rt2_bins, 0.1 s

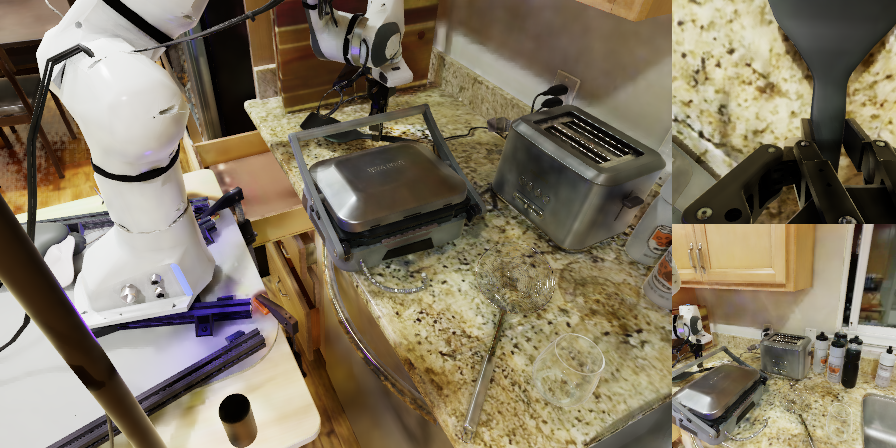R 562 303 55, 1 1 -100, 67 74 1, 24. Camera 38 -569 664, 31 67 -68, 91 -42 0

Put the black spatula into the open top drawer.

0 126 129 128 128 128 132 255
